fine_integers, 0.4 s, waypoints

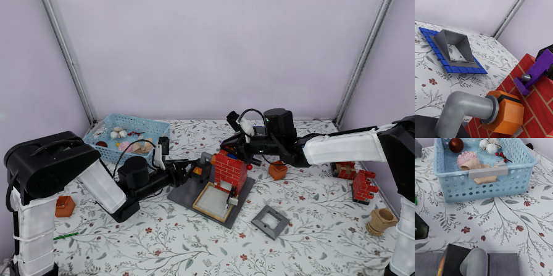R 388 -30 173, 42 83 -36, 90 -45 1, 19. L 351 85 127, 65 -76 -6, -63 -57 53, 49. Camera -184 17 678, 77 1 -64, 1 -100 -1
38798,-3045,17289,-18632,-11597,-12838,1949,35122,8511,12726,17761,-2744,12833,4915

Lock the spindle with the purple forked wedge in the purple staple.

38686,-3240,17322,-18688,-11595,-12751,3478,35114,8530,12703,17763,-2752,12839,4954
